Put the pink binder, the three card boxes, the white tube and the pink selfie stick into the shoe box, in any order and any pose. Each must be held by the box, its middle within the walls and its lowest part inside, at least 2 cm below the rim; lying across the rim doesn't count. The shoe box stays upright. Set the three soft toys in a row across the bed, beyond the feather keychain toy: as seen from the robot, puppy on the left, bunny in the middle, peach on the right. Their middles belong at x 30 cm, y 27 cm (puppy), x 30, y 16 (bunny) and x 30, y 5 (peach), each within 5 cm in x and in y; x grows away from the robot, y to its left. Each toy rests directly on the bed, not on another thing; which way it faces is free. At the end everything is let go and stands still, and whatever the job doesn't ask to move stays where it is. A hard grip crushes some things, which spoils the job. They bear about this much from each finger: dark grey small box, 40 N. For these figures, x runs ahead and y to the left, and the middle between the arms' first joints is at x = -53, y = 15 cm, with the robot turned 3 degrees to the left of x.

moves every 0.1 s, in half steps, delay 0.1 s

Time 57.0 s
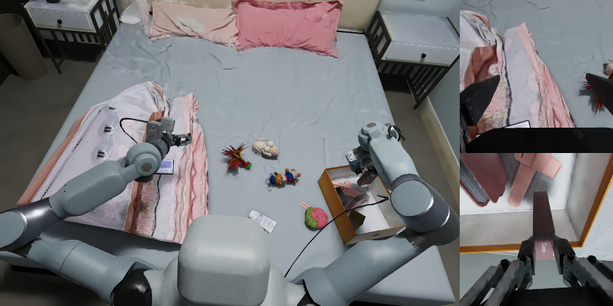C556 R650747394540591512472499596022e610644307 L459708419519556581598499478102e368679308

R500544498
R498530498498502500490
R496524500
R496520502
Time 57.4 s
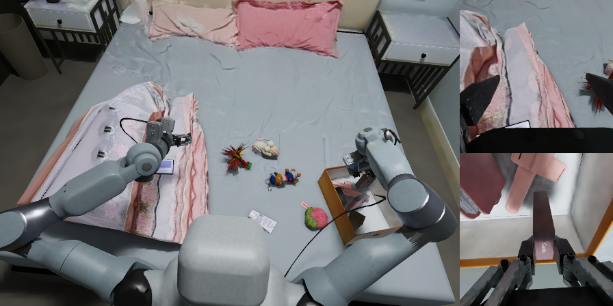C556 R651754393541591511474500597022e610646309 L459708419519556581598499478102e368679308

R496518502
R496516502
R496516502
R496516500
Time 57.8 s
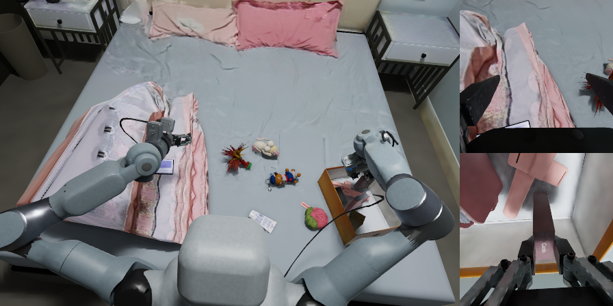C556 R651758394541591511474500597022e610647310 L459708419519556581598499478102e368679308

R496516500
R496512500
R496506500
R496502502
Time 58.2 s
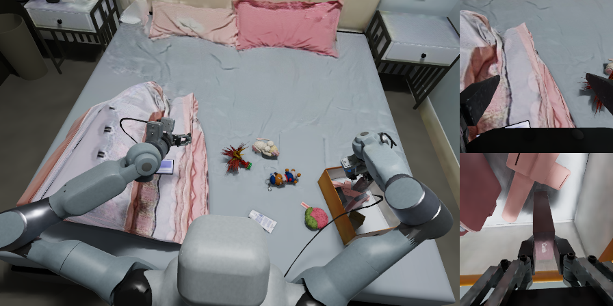C556 R651760393541591511474500597022e611648311 L459708419519556581598499478102e368679308

R496500502
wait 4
R500500500500500500518
R500500500500500500518
R500498500500500500515
R500498500500500500505
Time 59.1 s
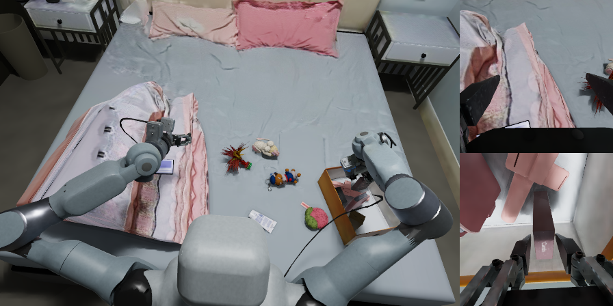C556 R650760394541591511474500597036e611648311 L459708419519556581598499478102e368679308

R500482498
R498466498
R477442493502504504500
R454428483503508506500
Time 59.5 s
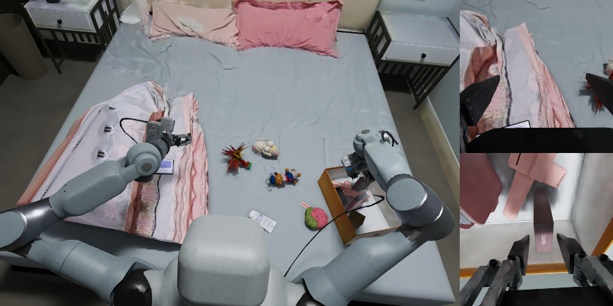C556 R649756393540591511475500597038e610647309 L459708419519556581598499478102e368679308

R437444481503510508536
R429470478501510510536
R431486474499510510527
R431484476501510508509
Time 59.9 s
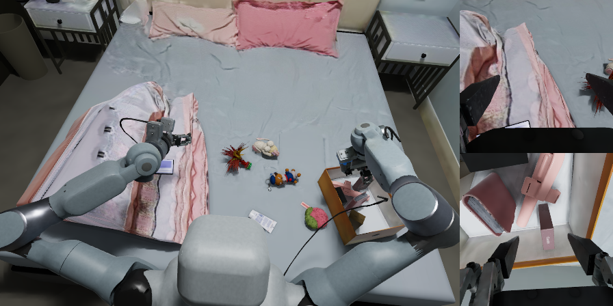C556 R639747390536593509481497598066e609641304 L459708419519556581598499478102e368679308

R429484476503510508500
R429486474501510510500
R429488474501510510500
R429490476501510510500
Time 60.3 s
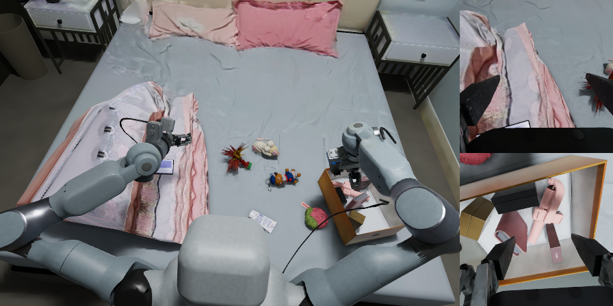C556 R626745384531595508490495599074e608638300 L459708419519556581598499478102e368679308

R429492474501510510500
R431494474501510508500
R429496474501510508500e484482488
R429498474501510510500e485482490
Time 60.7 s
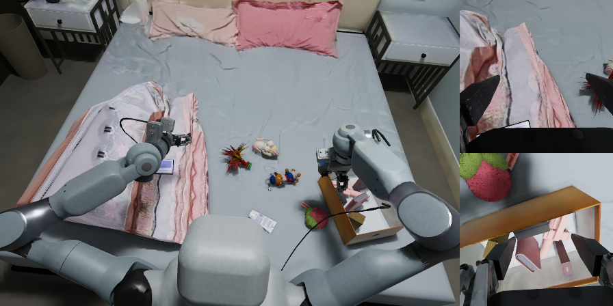C556 R610743379524597506500493600074e607636296 L459708419519556581598499478102e368679308

R433498476501510508500
R431498476501510508500
R429498476501510510500
R431498476503510510500
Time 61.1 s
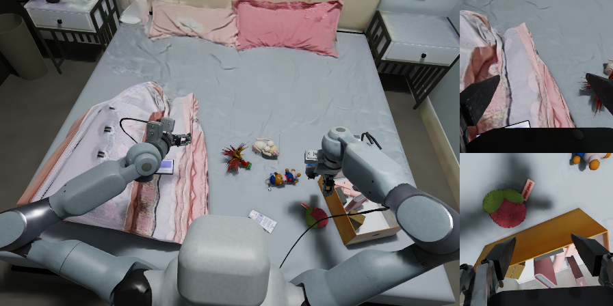C556 R596743374518598505508493599074e605633294 L459708419519556581598499478102e368679308

R431500474503510510500e473474489
R429500474501510510500e461466490
R438502473501510506500
R437508473501512508500
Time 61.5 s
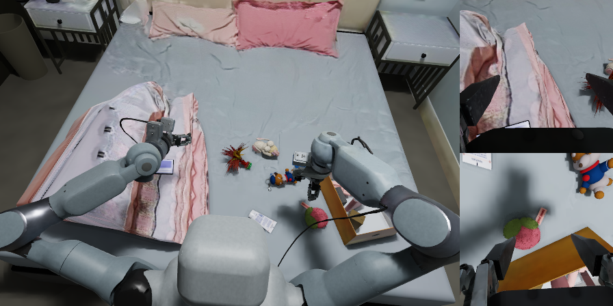C556 R582743369512599506517492598074e601629292 L459708419519556581598499478102e368679308

R431508474501510510500e469478495
R433518476501510510500e462476500
R443526476501510506500
R444534472501512508500
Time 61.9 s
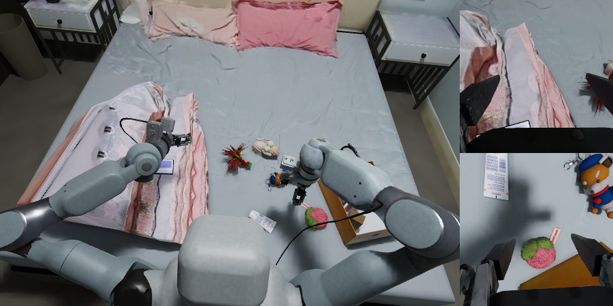C556 R568746365505600506526492596074e596626292 L459708419519556581598499478102e368679308

R441536475501510508500e473488513
R440538473499510508500e460482517
R447540474501510506500
R445542474501510508500
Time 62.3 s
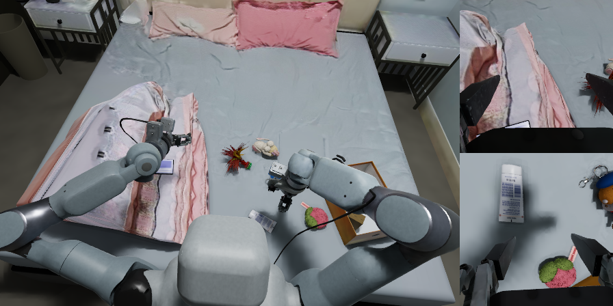C556 R556753360500600508534493594074e592624295 L459708419519556581598499478102e368679308

R447538474499508508500e460488521
R455530477499508508500e444478517
R472524485500506504500
R485514492
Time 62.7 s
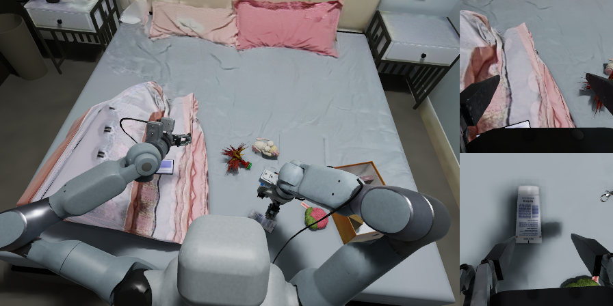C556 R546759356495600508540495592074e586623299 L459708419519556581598499478102e368679308

R483512492500504502500e455484507
R481512492e448482506
R489512493500504500500
R489510495
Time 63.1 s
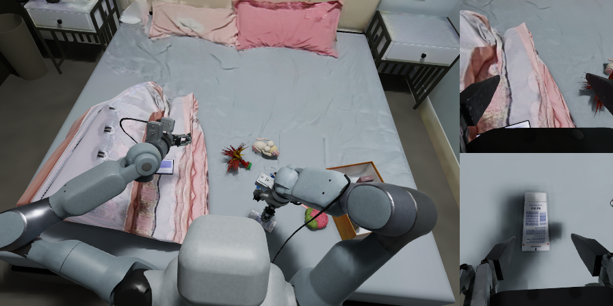C556 R542762355493599509543495590074e579621300 L459708419519556581598499478102e368679308

R489510493500502502500
R487508493500502504500
R487508493e487498506
R487508495500502502500e487498508
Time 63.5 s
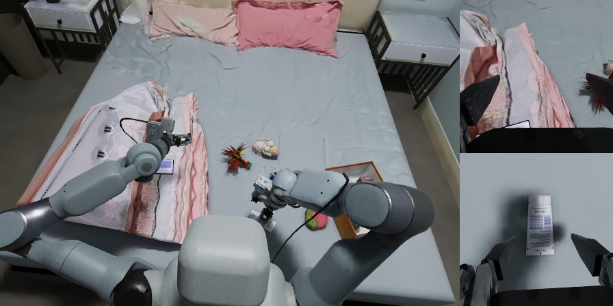C556 R539764354491599509544496590074e578621301 L459708419519556581598499478102e368679308

R496506496
R498504498
hold
hold
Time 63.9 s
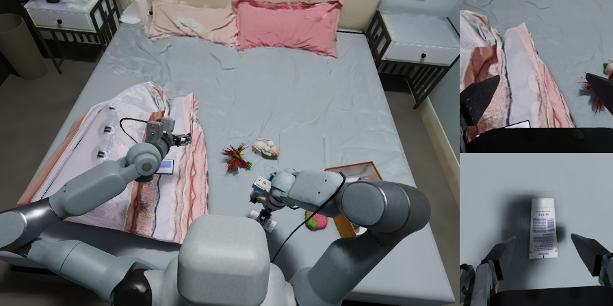C556 R538765353491599509545496589074e577621303 L459708419519556581598499478102e368679308

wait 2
R496520504500502500500
R495538507
R498532502
R498526502e513518527
R498526504e517520526
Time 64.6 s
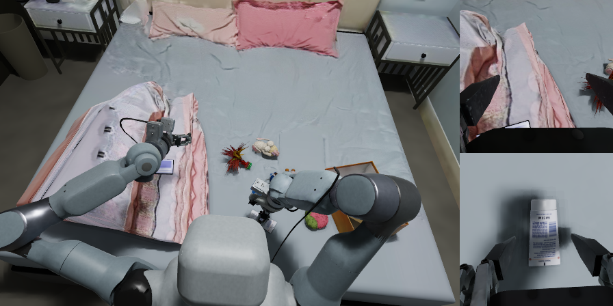C556 R538770354491599509546496589074e576623308 L459708419519556581598499478102e368679308

R498526500
R498520502
R498516504
R498516504
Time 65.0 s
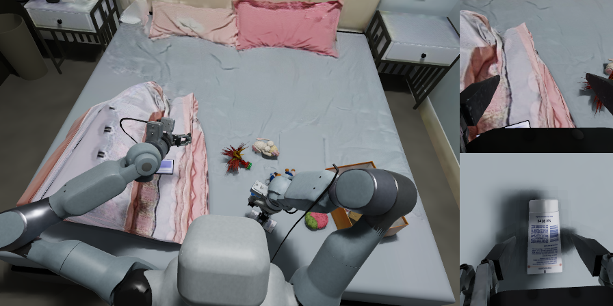C556 R537775354491599509546496589074e578626312 L459708419519556581598499478102e368679308

R498516502e514514515
R500510502e515512510
R498506502
R498506504
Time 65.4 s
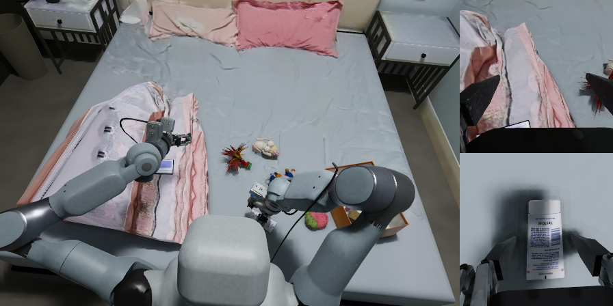C556 R537778354491599509546496589074e579629315 L459708419519556581598499478102e368679308

R500504502500502500460
R500500502500502500460
R500500502500500500460
R500500500500500500460
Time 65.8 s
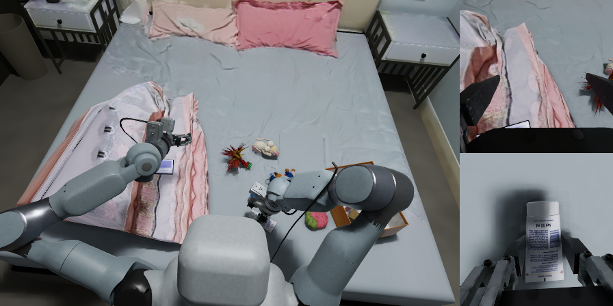C556 R537778355491599509546496588045e579629315 L459708419519556581598499478102e368679308

R502500500500500500460
R502500500500500500460
R502482500500500500460
R502466500
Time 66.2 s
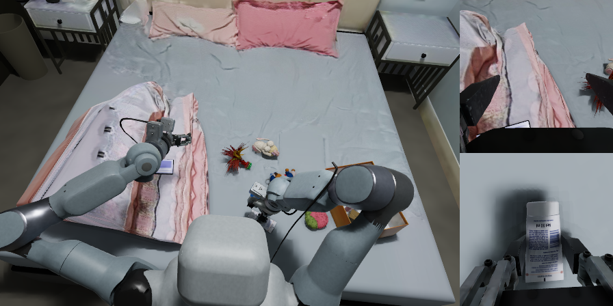C556 R537778354491599509546496589044e580628314 L459708419519556581598499478102e368679308

R519436504
R534418502
R561414507
R577422505e507464405
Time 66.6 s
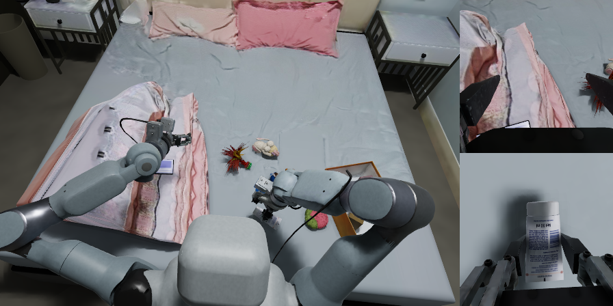C556 R542765354491599508545497589044e583623303 L459708419519556581598499478102e368679308

R587426508502506502490e492466410
R592428510502506500490
R592430510
R590432510e500488434
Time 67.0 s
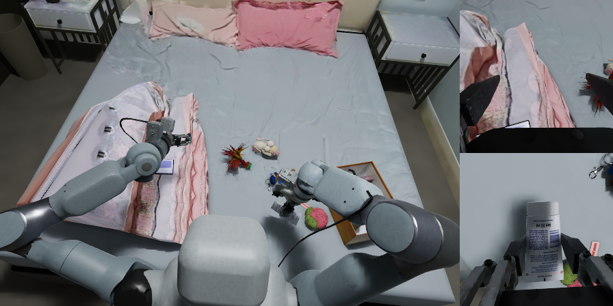C556 R559752354491599508546497589044e584618286 L459708419519556581598499478102e368679308

R582448511e493490453
R578466509
R573482504
R575490505
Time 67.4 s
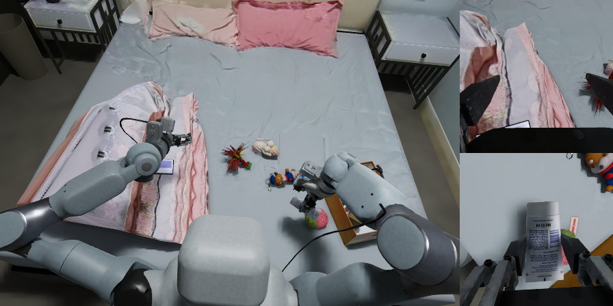C556 R575743354491599508547497588044e585617278 L459708419519556581598499478102e368679308

R575494505502504500490
R575496505
R575496503
R575496503
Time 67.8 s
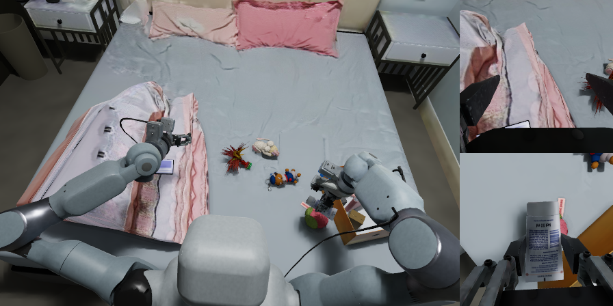C556 R589742355492599509548496588044e590619276 L459708419519556581598499478102e368679308

R575496503
R577498503
R577500503e536520496
R575500503500504500490e536522498
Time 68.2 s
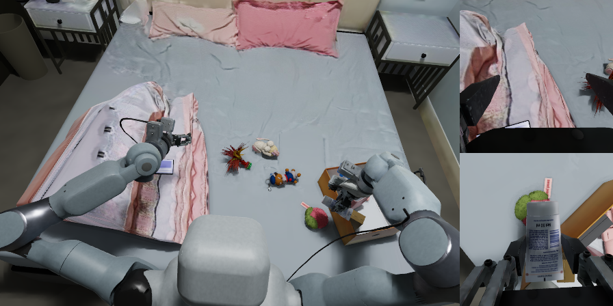C556 R604742355492599509548496588044e595622276 L459708419519556581598499478102e368679308

R575498505
R575498503
R577498503
R577498503
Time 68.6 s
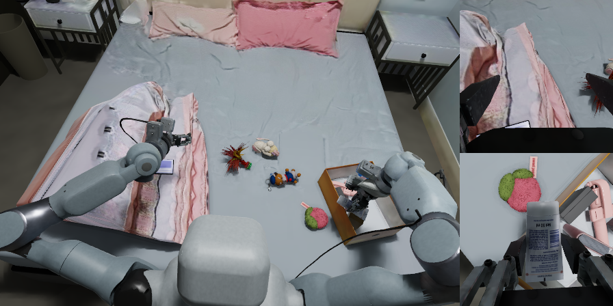C556 R619742355492599509548496587044e601626277 L459708419519556581598499478102e368679308

R579498503
R579500503502504500490
R579502503
R579502501
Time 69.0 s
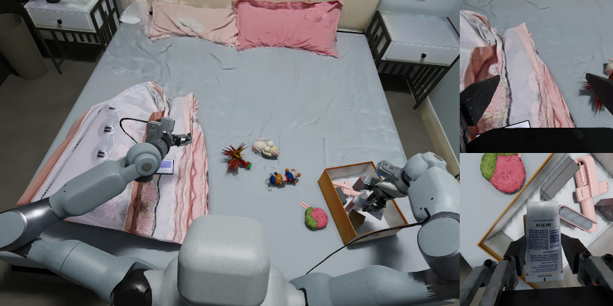C556 R633742355492599509549496587044e606630279 L459708419519556581598499478102e368679308

R569522502
R559542501
R534562500
R516568500500502500490
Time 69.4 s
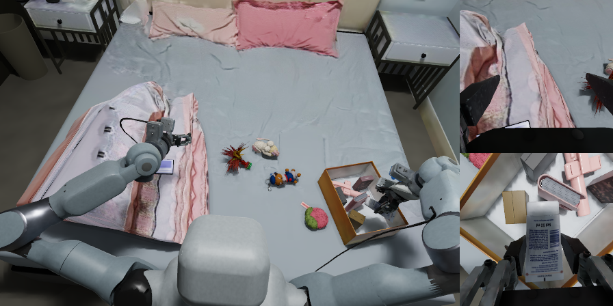C556 R645748356492599510550496587044e612635282 L459708419519556581598499478102e368679308

R502572500
R496574498e529534511
R496568498e529534509
R494558501
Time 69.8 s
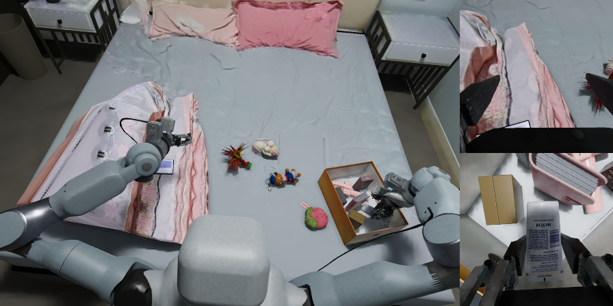C556 R647762355492599510550496586044e617641285 L459708419519556581598499478102e368679308

R496544502
R498526500
R498522500
R498522502
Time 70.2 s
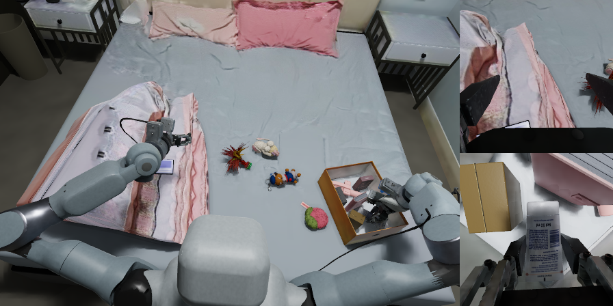C556 R647770355492599509550496586044e619645287 L459708419519556581598499478102e368679308

R498524500
R498520500
R498516502
R498514502
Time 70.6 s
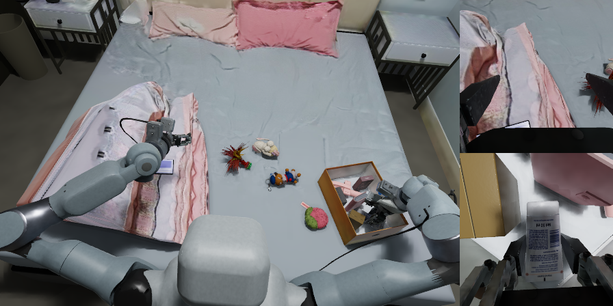C556 R647774355492599509550496586044e621647288 L459708419519556581598499478102e368679308

R498514502
R500516502
R500510502
hold
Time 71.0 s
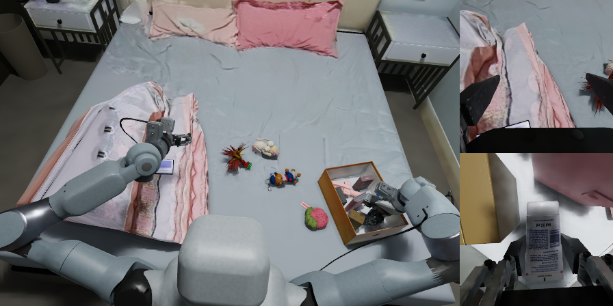C556 R647777355492599509550496586044e621648289 L459708419519556581598499478102e368679308

hold
hold
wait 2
R500500500500502500517
R500498500500502500517
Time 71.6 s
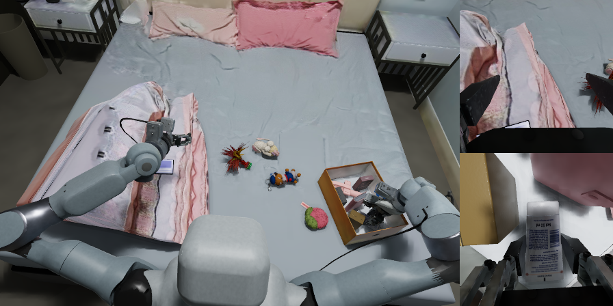C556 R647777356492599509550496586045e621648289 L459708419519556581598499478102e368679308

R500498500500500500515
R498498500500500502505
R498482500
R500466500
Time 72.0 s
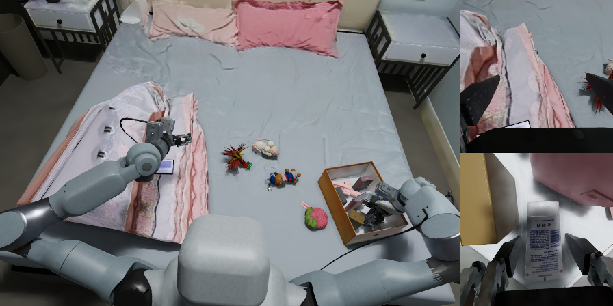C556 R646777356491599510551496586060e621648288 L459708419519556581598499478102e368679308

R502432500500506500500
R502410500500514502500
R502398502501524506500
R504400500501530510500
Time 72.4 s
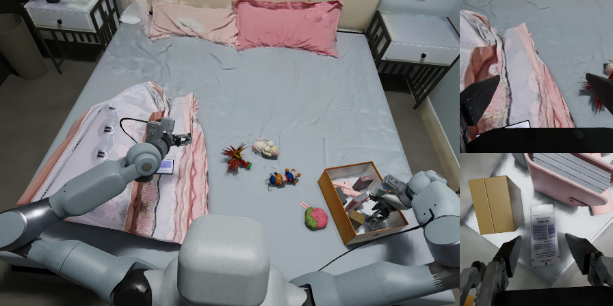C556 R646765356490599510555497584060e619643285 L459708419519556581598499478102e368679308

R494406499503536510527
R484412498503538510527
R459436493503534508519
R447454490503530506505
